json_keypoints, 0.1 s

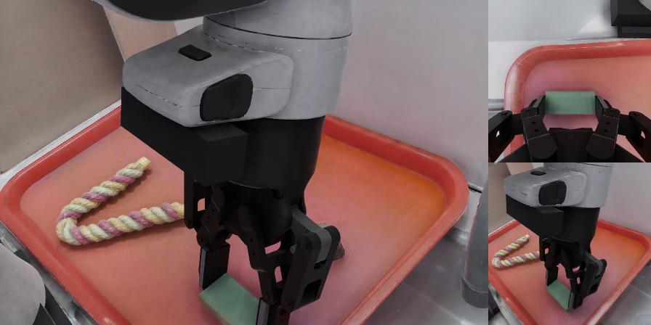R 176 -144 27, -41 0 -91, -1 100 0, 58. Camera 72 -393 362, 38 68 -62, 76 -61 -21
{"arm": {"points": [225.0, -143.4, 136.3, 176.2, -182.8, 26.8, 175.5, -104.5, 26.9]}}

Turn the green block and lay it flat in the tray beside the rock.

{"arm": {"points": [224.8, -143.7, 136.5, 176.0, -166.6, 27.0, 175.5, -121.5, 27.0]}}
